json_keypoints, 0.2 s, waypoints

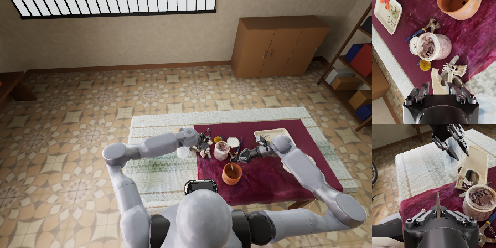R 394 -258 179, 12 70 -70, 93 -32 -16, 8. L 542 -110 180, 43 -38 -82, -56 60 -57, 39. Camera -116 49 1173, 63 -4 -77, -7 -100 -1
{"right": {"points": [379.6, -342.2, 263.5, 381.4, -253.7, 181.3, 407.4, -262.6, 176.9]}, "left": {"points": [490.7, -64.1, 278.5, 525.0, -92.4, 163.1, 558.5, -127.8, 197.0]}}

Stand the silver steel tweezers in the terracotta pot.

{"right": {"points": [380.5, -339.6, 219.0, 381.9, -251.2, 136.8, 405.1, -259.3, 132.3]}, "left": {"points": [490.5, -63.9, 278.2, 524.6, -91.9, 162.6, 558.6, -127.9, 197.2]}}
